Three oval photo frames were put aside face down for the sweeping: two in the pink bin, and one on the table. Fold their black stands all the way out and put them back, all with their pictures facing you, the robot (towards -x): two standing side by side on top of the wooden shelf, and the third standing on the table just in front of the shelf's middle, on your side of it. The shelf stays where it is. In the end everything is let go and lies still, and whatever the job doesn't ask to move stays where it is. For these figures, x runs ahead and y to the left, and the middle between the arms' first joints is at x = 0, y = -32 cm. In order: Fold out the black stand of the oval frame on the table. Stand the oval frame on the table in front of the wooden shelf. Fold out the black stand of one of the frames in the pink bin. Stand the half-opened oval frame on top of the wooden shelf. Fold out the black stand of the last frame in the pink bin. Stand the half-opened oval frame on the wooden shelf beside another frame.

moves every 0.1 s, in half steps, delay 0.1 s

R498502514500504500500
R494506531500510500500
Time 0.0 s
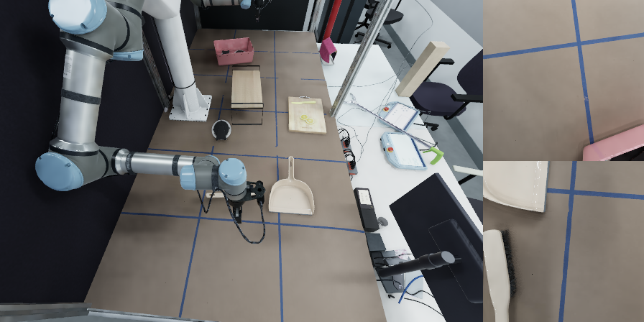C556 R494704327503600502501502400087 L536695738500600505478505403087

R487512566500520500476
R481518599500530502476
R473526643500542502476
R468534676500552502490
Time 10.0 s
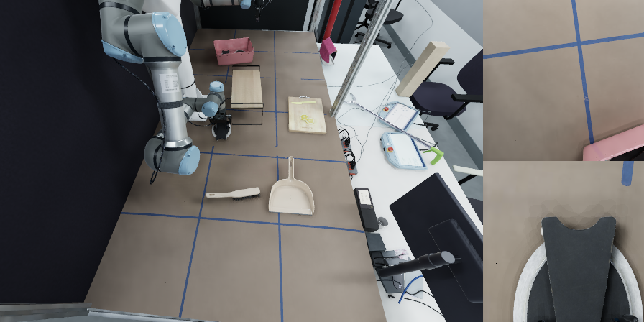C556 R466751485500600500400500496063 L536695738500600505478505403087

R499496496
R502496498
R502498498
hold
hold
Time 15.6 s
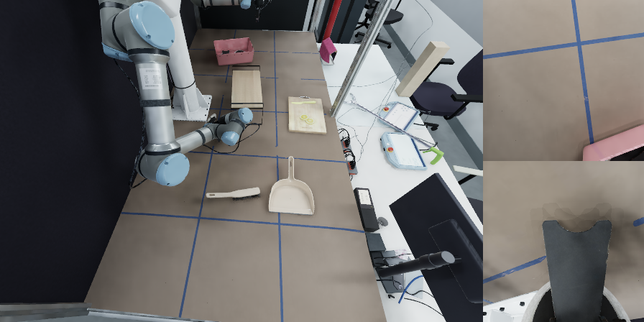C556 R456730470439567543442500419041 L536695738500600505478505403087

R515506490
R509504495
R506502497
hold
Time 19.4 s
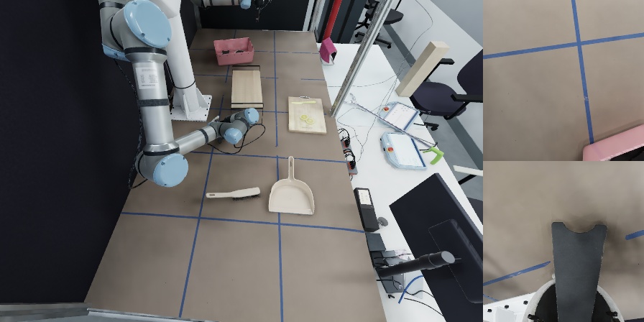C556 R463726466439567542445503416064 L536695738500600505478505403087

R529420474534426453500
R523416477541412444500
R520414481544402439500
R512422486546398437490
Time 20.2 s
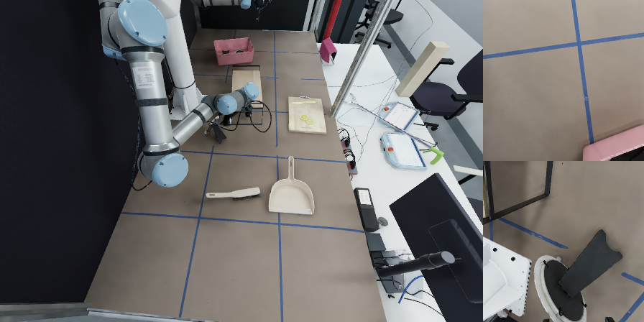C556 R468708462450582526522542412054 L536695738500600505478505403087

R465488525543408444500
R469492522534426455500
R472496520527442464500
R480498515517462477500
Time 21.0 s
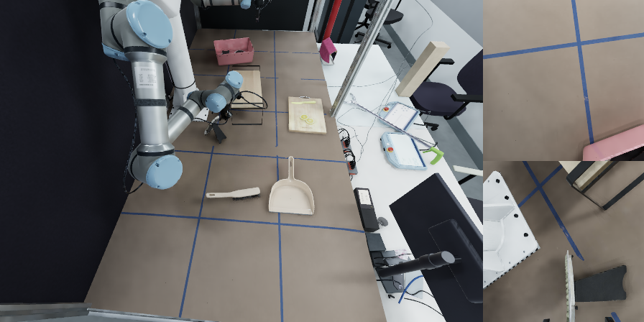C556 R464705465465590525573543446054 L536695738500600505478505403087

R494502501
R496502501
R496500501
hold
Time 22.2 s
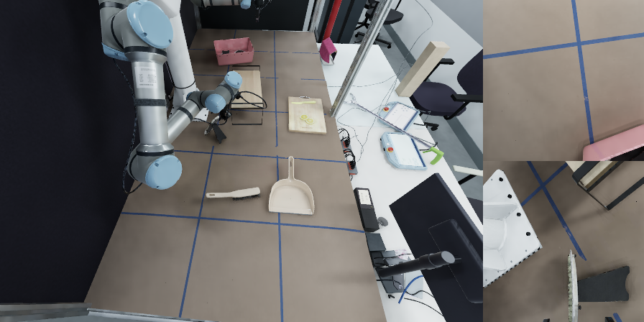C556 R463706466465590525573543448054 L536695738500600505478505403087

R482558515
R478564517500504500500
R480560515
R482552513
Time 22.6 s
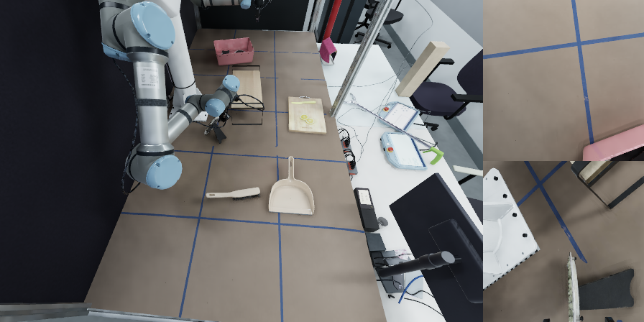C556 R461712467466590526573543446054 L536695738500600505478505403087

R487536508
R493524505
R496514503
R498508500
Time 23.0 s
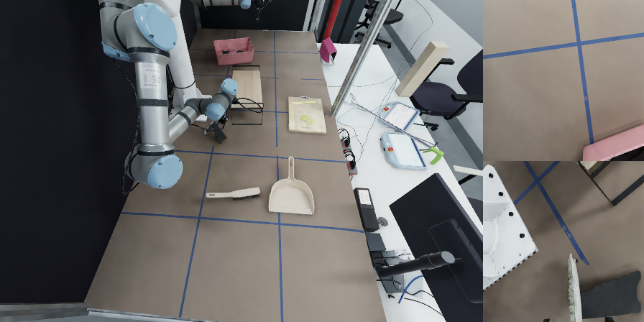C556 R459717469466590526572543446054 L536695738500600505478505403087

R500504500
hold
hold
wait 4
R500500500500500500460
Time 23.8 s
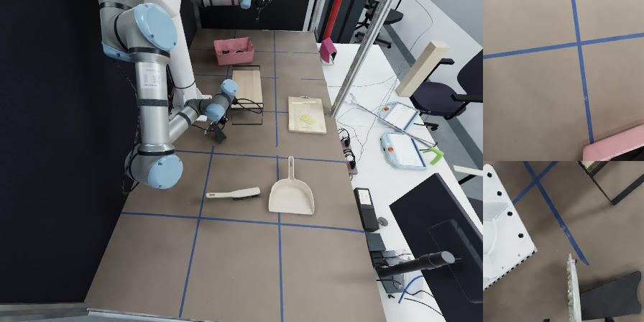C556 R459717469466590526572543446054 L536695738500600505478505403087

R500500500500500500460
R500500500500500500460
hold
R500500500500500500461
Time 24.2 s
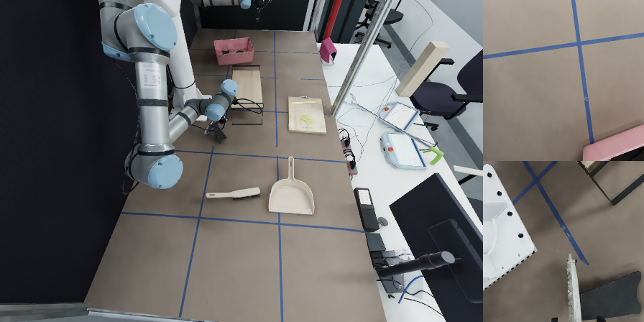C556 R459717469466590526572543446032 L536695738500600505478505403087

R500500500500500500475
R500500500500500500486
R500500500500500500486
R500500500500500500488
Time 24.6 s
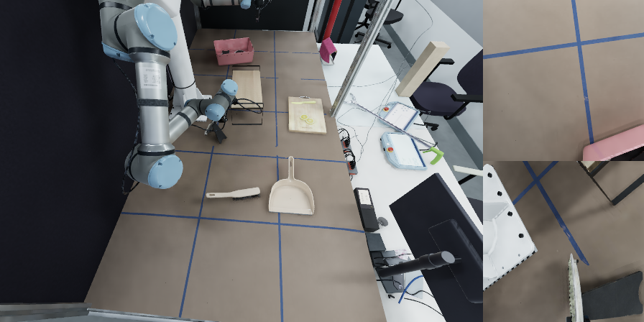C556 R459717469466590526572543446011 L536695738500600505478505403087

R500500500500500500488
R500500500500500500488
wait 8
R500494500
R500490500
R501478508500494500490
R500466516500488500490
R503456548500468500490
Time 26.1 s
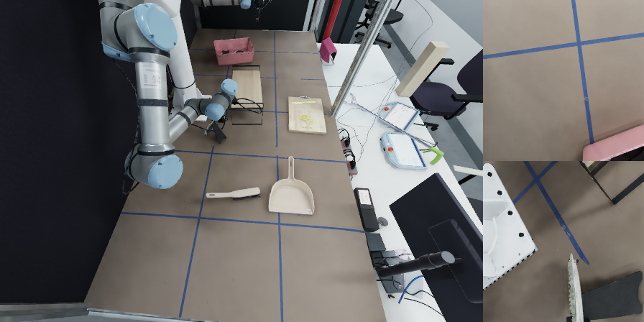C556 R458717469465590525573543446011 L536695738500600505478505403087

R504450576500450500490
R508452616500428500490
R506456647502414500490
R507464667502418500490
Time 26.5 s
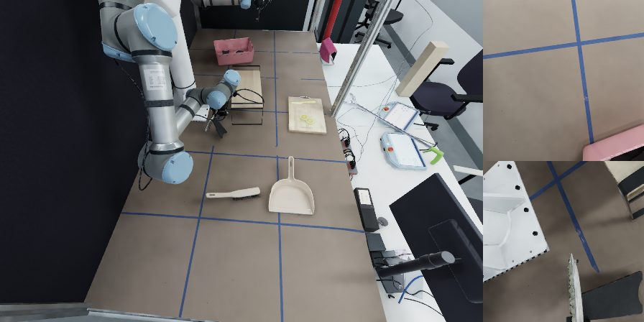C556 R459712477461591518581543460011 L536695738500600505478505403087

R510472674500428500490
R514480686500448500490
R517488694500464500490
R520494701500476500490
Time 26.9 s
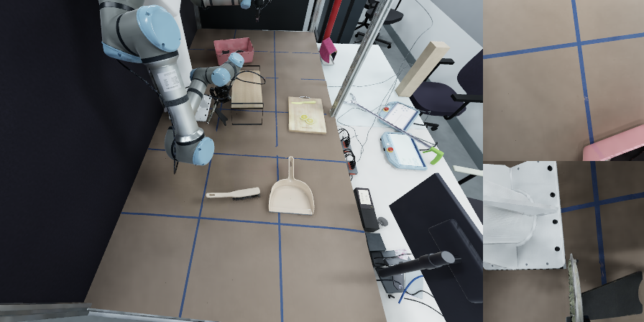C556 R461709497458591506590542487011 L536695738500600505478505403087

R520498705500484500490
R519504697500488500490
R518510687500492500490
R513522670502494500490
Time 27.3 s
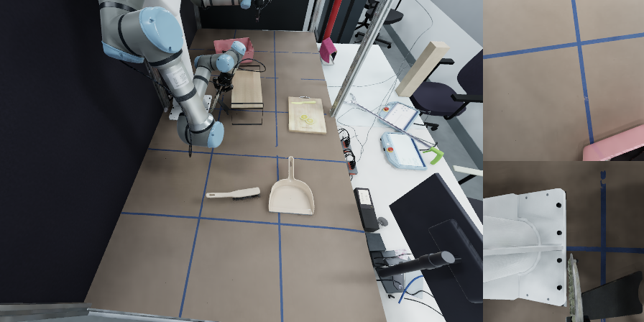C556 R463709521458591502590543494011 L536695738500600505478505403087

R509530652
R507534620
R503536593
R502530560
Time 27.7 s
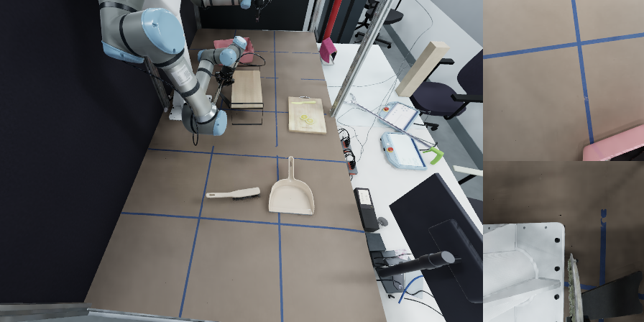C556 R464713539458591502590543496011 L536695738500600505478505403087

R501524538
R501518522
R500512512
R499506508
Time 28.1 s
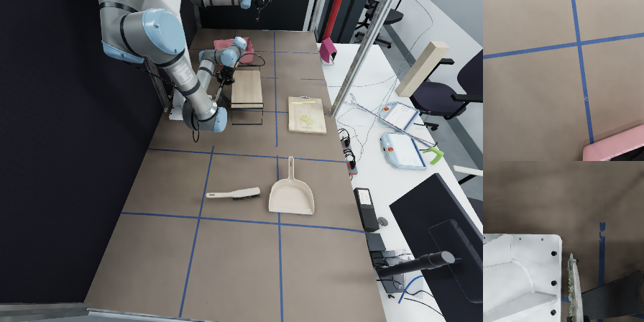C556 R465716545458591502590543496011 L536695738500600505478505403087

R499502506
R501500504
R501498504
R501498504
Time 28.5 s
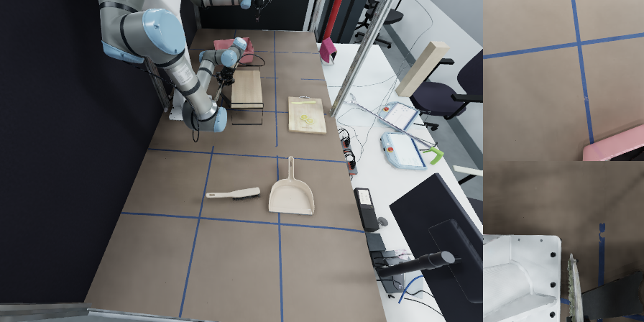C556 R465717545458591502590542496011 L536695738500600505478505403087

R501498504
hold
hold
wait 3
R500500498498500500524
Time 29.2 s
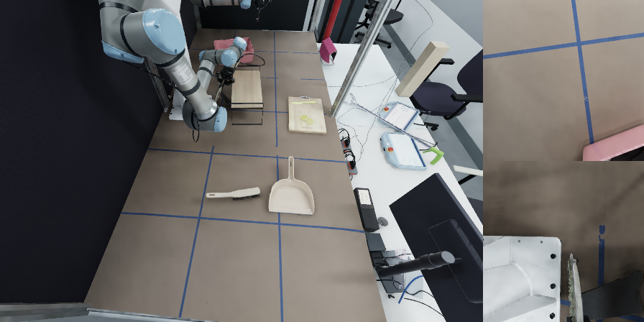C556 R465717546458591502590542496011 L536695738500600505478505403087

R500500498498500500524
R500500498498500500524
R500500498500500500524
R500500498500500500514
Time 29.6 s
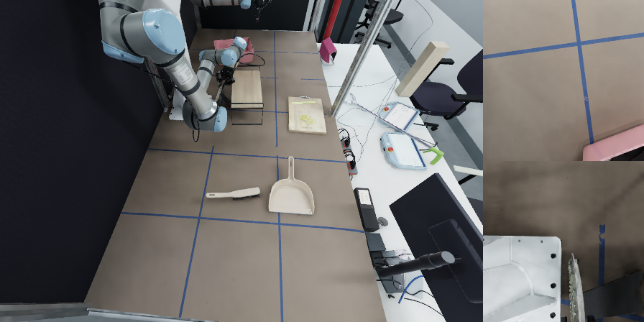C556 R465717546457590501590543496029 L536695738500600505478505403087

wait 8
R502498502
R508482501
R516468500
R528440500
R542414500
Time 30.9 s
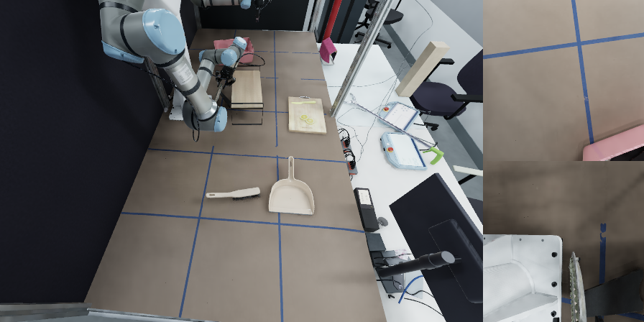C556 R465716545457590501590543496036 L536695738500600505478505403087

R542416500
R538424501
R529446502
R518464501
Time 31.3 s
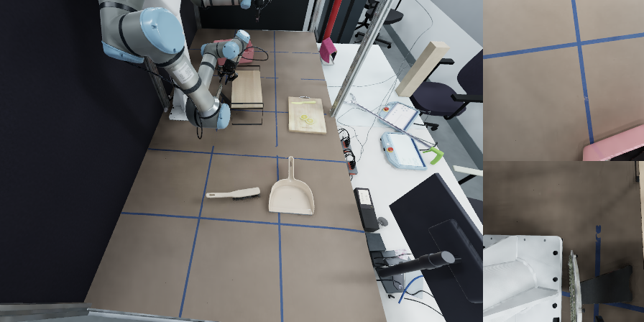C556 R469707545457590501590543496036 L536695738500600505478505403087

R512478502
R508486501
R506490501
R506494501
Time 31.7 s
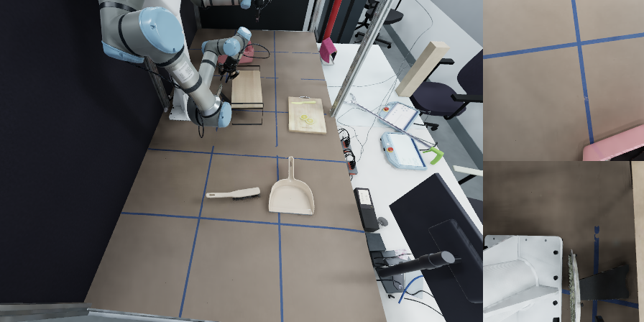C556 R470704545457590501590543496036 L536695738500600505478505403087

R504494501
R504496501
hold
hold
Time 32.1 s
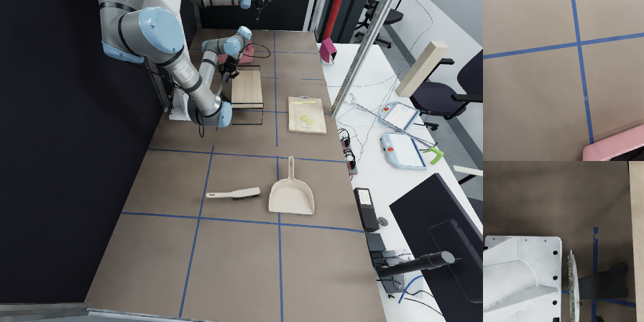C556 R471703545457590502590543496036 L536695738500600505478505403087

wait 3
R498496488 L490506489498508502500
R497488478 L483514480496516503500
R497468446 L454536448493542507476
R496452414 L430554419489566510476
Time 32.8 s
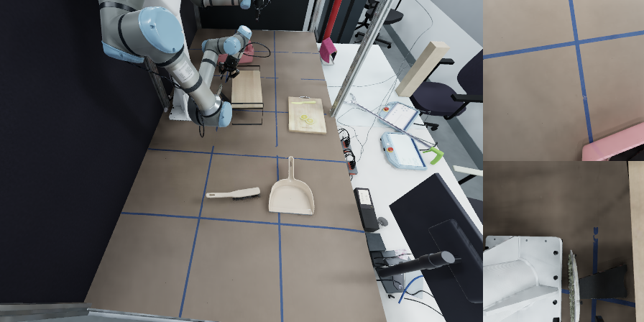C556 R471702545458591502590542496036 L536695737499600505475504403087

R496442381 L406574390484588512476
R496438355 L387586370482604515490
R493446329 L380592365480614517493
R492456307 L376596366478618517500
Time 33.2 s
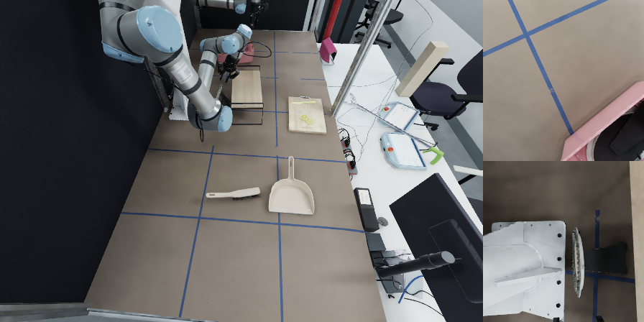C556 R471696532458591502590542496036 L526704726495600500445497416063

R489466291 L385592381478614517500
R488476280 L393590396480608517500
R487480274 L415572423484588514500
R487484272 L436556444488568512500
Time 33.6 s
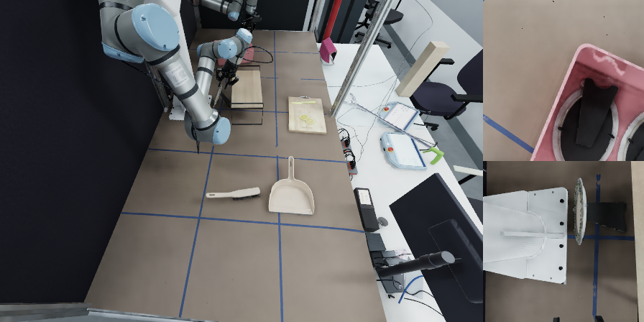C556 R470691508458591502590542496036 L512715711487599496414486451064

R486484270 L459536465491544507500
R484486270 L475522481495526505500
R485486276 L486512490496514503500
R484486282 L492506497498506502500
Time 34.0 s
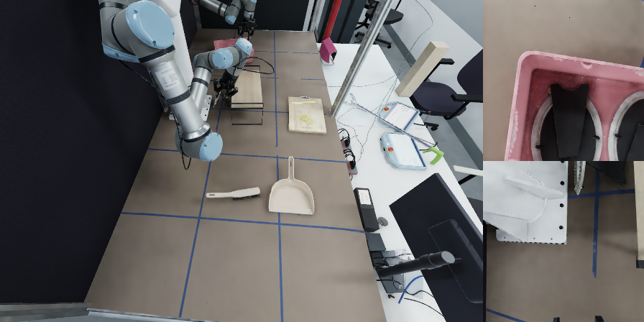C556 R469689480458591502590542496036 L506720706482598495406481472064

R486486294 L496504499
R487486304
R488490340
R490492372
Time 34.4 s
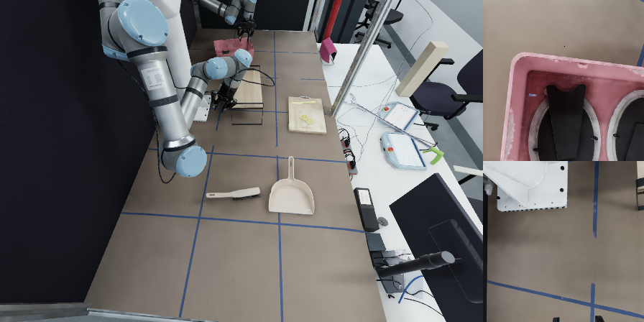C556 R467688455458591502590542496036 L506721705481598495405481475064

R492494416
R495496448
R496498472
R498500486
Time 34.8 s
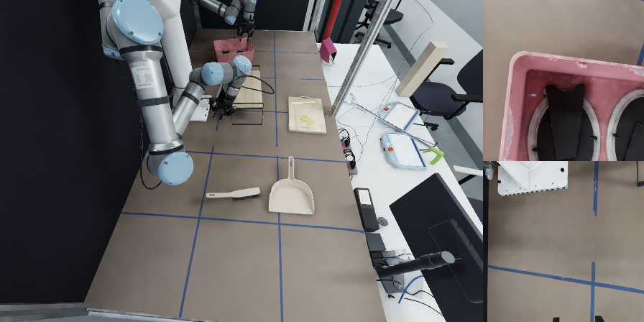C556 R467687443458591502590542496036 L505721705481598495405480474064

R497500492
R497500496
hold
hold
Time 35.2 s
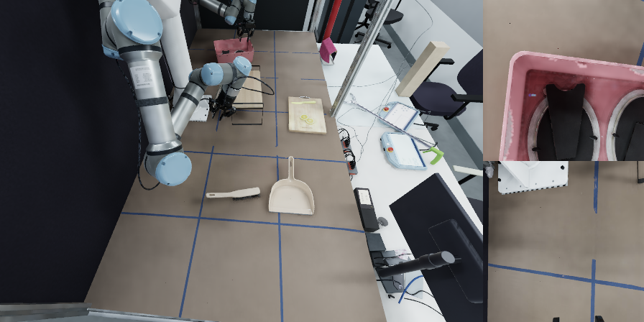C556 R466687442458591502590543496036 L505721705481598495405480474064

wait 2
L496506501
L494514503
L485534506502498498500
L475554510
L470572514503496494500
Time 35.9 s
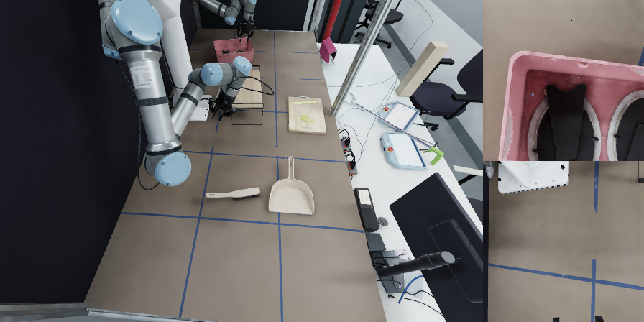C556 R466687442458591502590543496036 L505722705482598495405481474064

L468584517503496490500
L470590518504498483500
L474592520505498479500
L476590519507498477500
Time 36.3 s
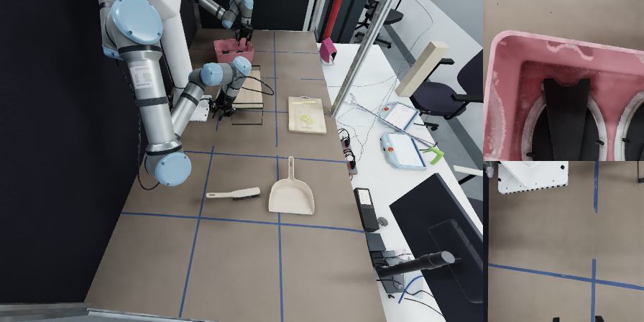C556 R466687442458591502590543496036 L502732707486599496405485473064

L480586519507498475500
L484572516505500479500
L486558514505500481500
L489538510502500488500
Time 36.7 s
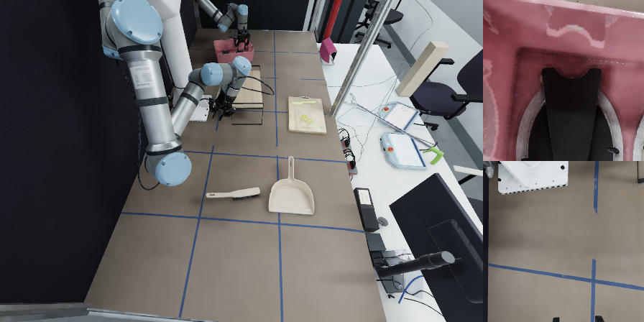C556 R466687442458591502590542496036 L500742709496600499404495472064

L493522507503500492500
L495512505
L497506505
L497504505
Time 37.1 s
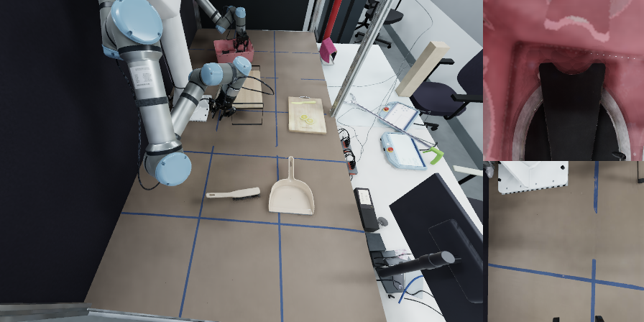C556 R466687442458591502590542496036 L499746709500600500404500472064

L496502503
L496500503
hold
hold
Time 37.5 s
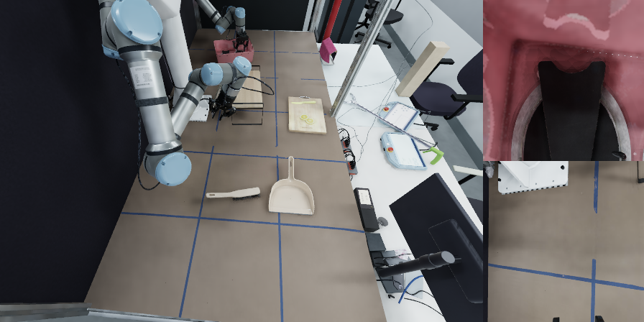C556 R466687442458591502590542496036 L499746710500600500404501472064

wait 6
L500502500
L502504500
L500506502
L502508502
L502510500
L502510498
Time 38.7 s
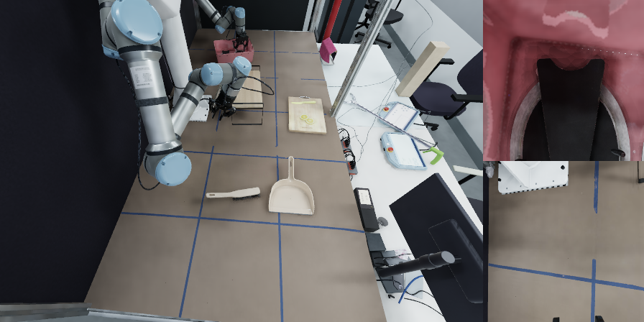C556 R466687442458591502590543496036 L499746710500600500404500472064

L502510498
L500510498
L500510498
L500508498
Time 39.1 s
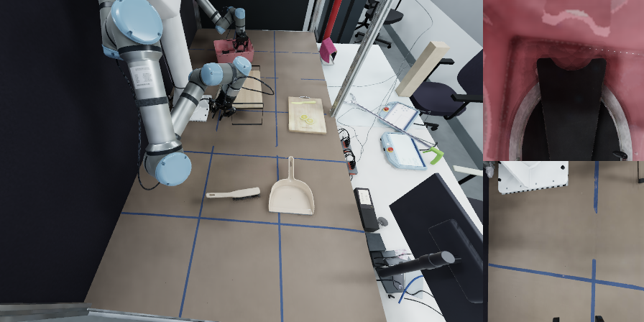C556 R466687442458591502590543496036 L499747710500600500404500472064

L502508498
L502508498
L502508498
L502508498
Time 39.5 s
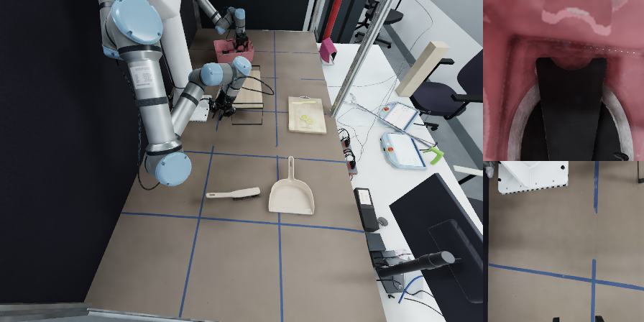C556 R466687442458591502590543496036 L499748710500600500404500472064

L500508498
L500508498
L500506498
L502506498
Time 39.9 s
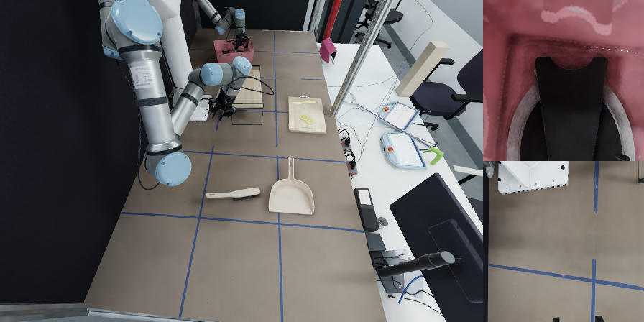C556 R466687442458591502590543496036 L499749710500600500404500472064

L502506498
L502506498
L502506498
L500504500
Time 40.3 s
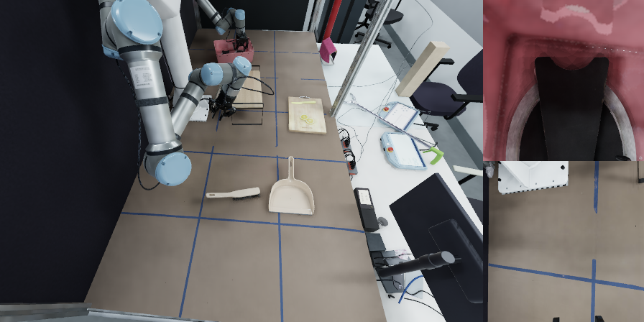C556 R466687442458591502590543496036 L499749710500600500404500472064

L500504500
hold
L500502500
L500502500
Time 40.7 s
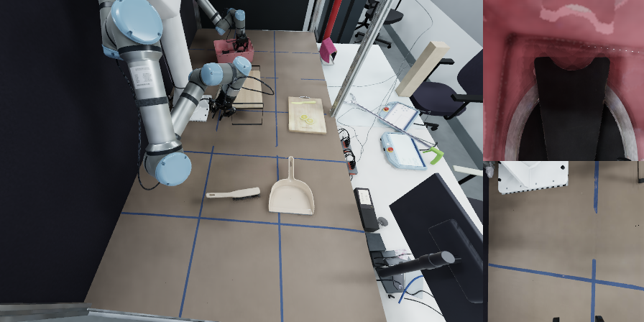C556 R466687442458591502590543496036 L499750710500600500404500472064

L500502500
L500504500
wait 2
L500504500
hold
L500500500
hold
L500498500
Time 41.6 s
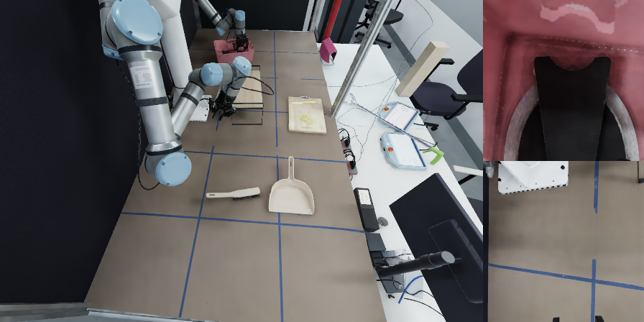C556 R466687442458591502590543496036 L499751710500600500404500472064

L500496500
L500494500
L500492502
L500492502
L498492502
L499492504
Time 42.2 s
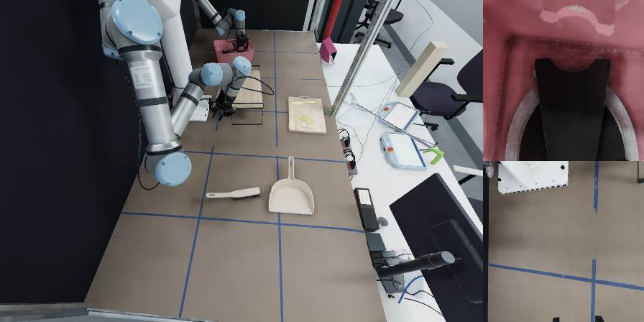C556 R466687442458591502590543496036 L499750710500600500404500472064

L499492504
L499494504
L499496504
L498496502
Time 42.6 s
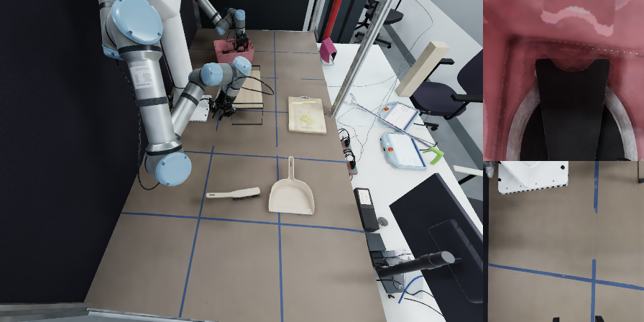C556 R466687442458591502590543496036 L499749710500600500404500472064

L498498502
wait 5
L500500500500500500460
L500500500500500500460
L500500500500500500460
hold
